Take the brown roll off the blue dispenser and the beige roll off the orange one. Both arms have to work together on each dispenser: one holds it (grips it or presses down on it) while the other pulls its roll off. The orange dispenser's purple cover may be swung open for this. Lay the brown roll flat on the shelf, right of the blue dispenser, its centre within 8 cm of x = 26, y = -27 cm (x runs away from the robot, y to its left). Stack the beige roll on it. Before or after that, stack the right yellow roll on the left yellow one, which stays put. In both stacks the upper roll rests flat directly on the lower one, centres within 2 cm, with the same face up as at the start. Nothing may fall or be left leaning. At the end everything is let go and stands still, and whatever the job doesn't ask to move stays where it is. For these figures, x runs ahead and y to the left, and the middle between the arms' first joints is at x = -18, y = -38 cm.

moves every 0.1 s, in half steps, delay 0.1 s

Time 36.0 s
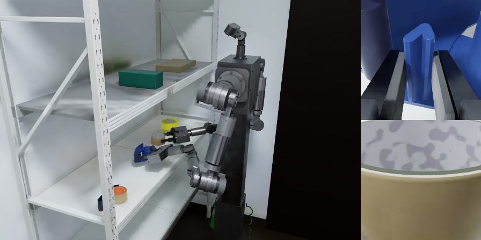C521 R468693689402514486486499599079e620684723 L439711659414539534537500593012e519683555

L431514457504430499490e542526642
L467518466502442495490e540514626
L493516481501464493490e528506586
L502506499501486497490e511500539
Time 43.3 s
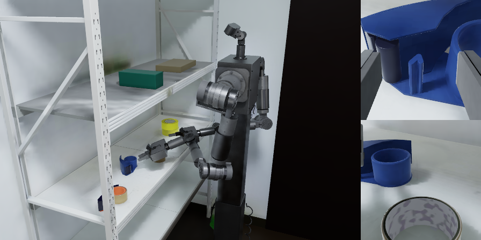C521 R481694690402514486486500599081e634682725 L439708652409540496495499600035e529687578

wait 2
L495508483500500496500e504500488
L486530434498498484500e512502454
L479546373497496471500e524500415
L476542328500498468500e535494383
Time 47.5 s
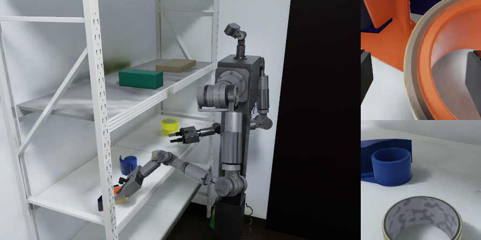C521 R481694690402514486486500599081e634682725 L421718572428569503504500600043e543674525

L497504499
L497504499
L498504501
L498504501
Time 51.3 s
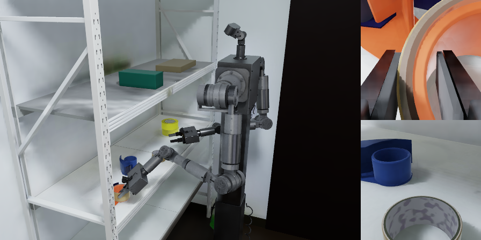C521 R481694690402514486486500599081e634682725 L425719575429569485479500598015e544683543

L500498504
L501500504
L501502502500496500490
L503504501
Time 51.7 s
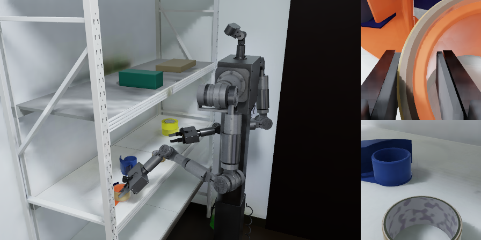C521 R481694690402514486486500599081e634682725 L425719575430569483476499597015e544684545

L502502506500496500490
L503502503
L501502504501496502490
L501502502501494502490
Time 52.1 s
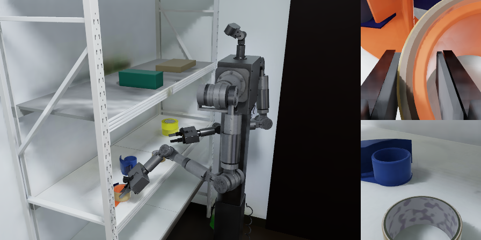C521 R481694690402514486486500599081e634682725 L425720576430569481474499596015e544684547

L502504506
L501502504500496500490
hold
hold
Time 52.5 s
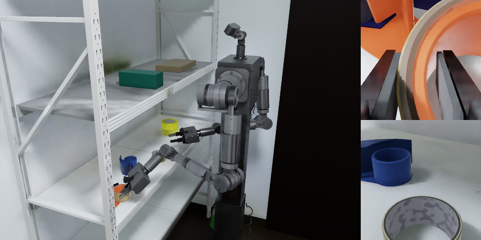C521 R481694690402514486486500599081e634682725 L426720576430569479471500596015e544685549

hold
hold
L500500500500500500523
L501500502500500500523
L500500500500500500513
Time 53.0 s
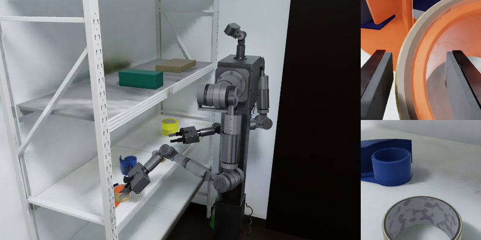C521 R481694690402514486486500599081e634682725 L426720576431569480471499596031e544685549

hold
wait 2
L504490500
L507478501
L506472504
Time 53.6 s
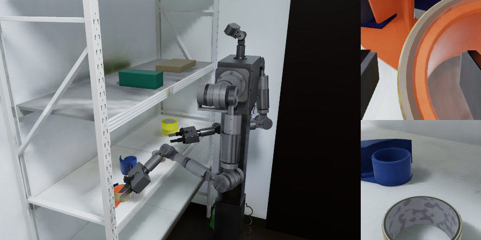C521 R481694690402514486486500599081e634682725 L426719576431569479471500596038e544685549

L506472504
L506472504
L506472504
L506472504
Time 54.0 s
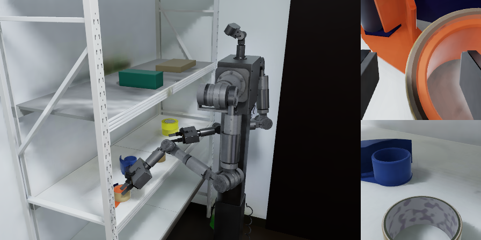C521 R481694690402514486486500599081e634682725 L428714576431569479471500596038e544685550

L506472504
L503484501
L499496503
hold
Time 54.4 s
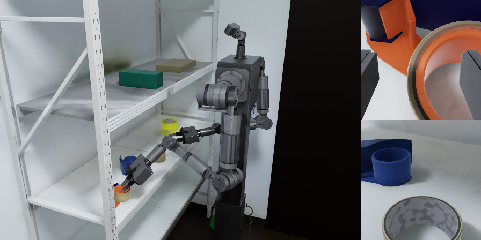C521 R481694690402514486486500599081e634682725 L429710577431569479471499596038e543685550

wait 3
L499508496500500500506
L500516494500500500506
L501520491
L500518494
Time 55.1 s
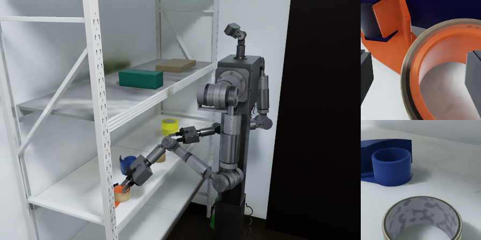C521 R481694690402514486486500599081e634682725 L428712577430569480471499596043e544685550

L498516494500498500500
L498514494
L499514496
L497512497
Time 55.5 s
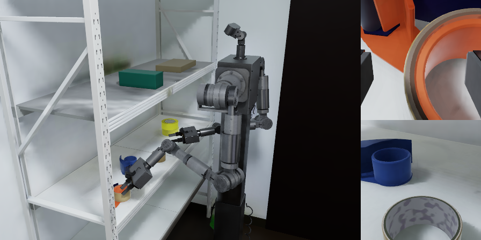C521 R481694690402514486486500599081e634682725 L428715577431569480471499596043e544685550

L497510497499498498500
L499510496
L499508498
L497506499
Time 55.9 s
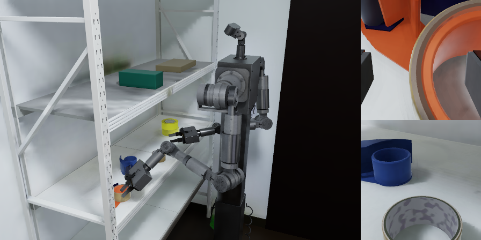C521 R481694690402514486486500599081e634682725 L428717576431570479470500595043e544685550

L497506499
L499506498
L497506499
L497506499
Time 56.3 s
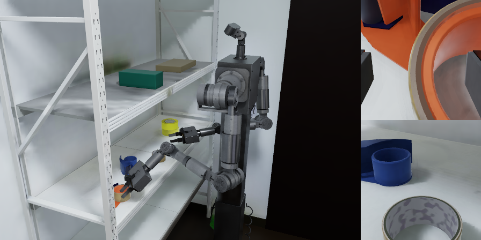C521 R481694690402514486486500599081e634682725 L427718576432570479470500595043e544685550

L499506498
L499504498
L498504501
L498506501
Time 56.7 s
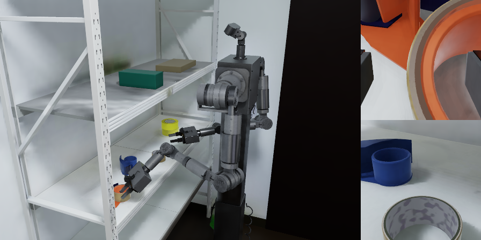C521 R481694690402514486486500599081e634682725 L427719576432570479470500595043e544685550

L499506498
L499504498
L497504499
L497506499
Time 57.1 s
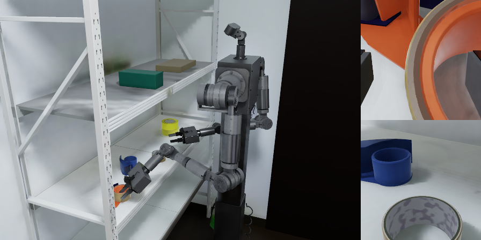C521 R481694690402514486486500599081e634682725 L427720576432570479470500595043e544685550

L499506498
hold
hold
hold
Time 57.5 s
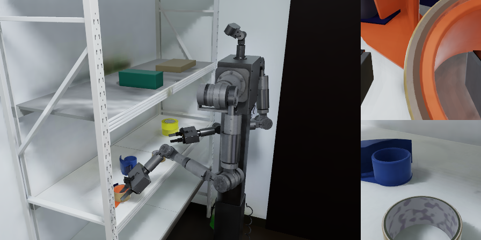C521 R481694690402514486486500599081e634682725 L426721576432570479470499595043e544685550

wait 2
L500500500500498500460
L500500500501498502460
L498500501501500502476
L500500500500500500486
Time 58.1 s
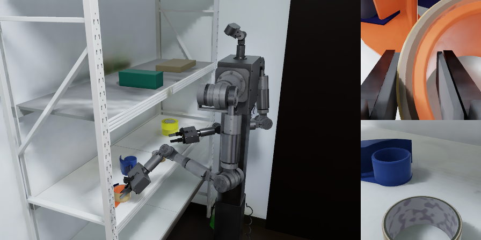C521 R481694690402514486486500599081e634682725 L426720575431569478469499595016e544685550

L500500500500500500486
L500500500500500500486
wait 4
L501494504
L502488506
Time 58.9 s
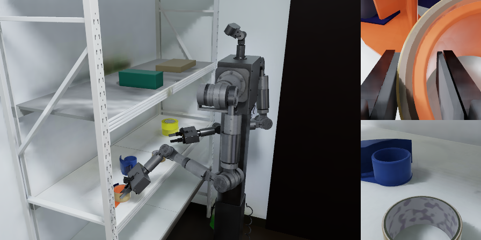C521 R481694690402514486486500599081e634682725 L426720575431569478469499595016e544685550

L501492508
L501498508
L500500506500498500490
hold
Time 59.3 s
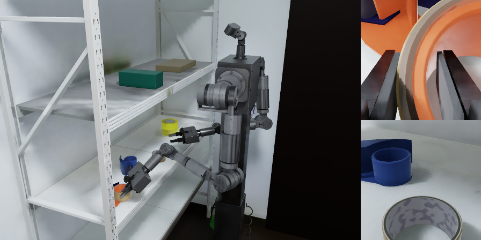C521 R481694690402514486486500599081e634682725 L426719576431569478469499595016e544685551

L500498504
L502500506
L502500506
L502500506
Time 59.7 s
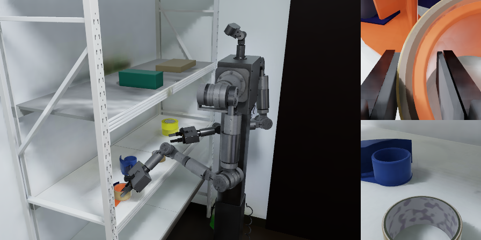C521 R481694690402514486486500599081e634682725 L427719577431569478468499595016e544686552

hold
L499502503
L499504503
L501504502
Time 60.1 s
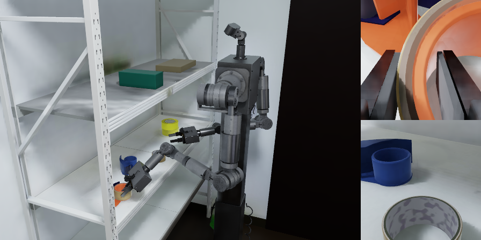C521 R481694690402514486486500599081e634682725 L427720577432569477468500595016e544686552

L501504502500498500490
L501504502
L501506504
L501504502
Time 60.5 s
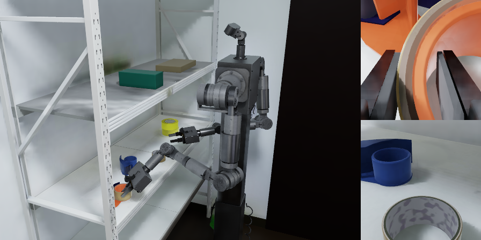C521 R481694690402514486486500599081e634682725 L427720578432569477467500594016e544686553

hold
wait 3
L500500500500500500523
L500500500500500500523
L500500500500500500513
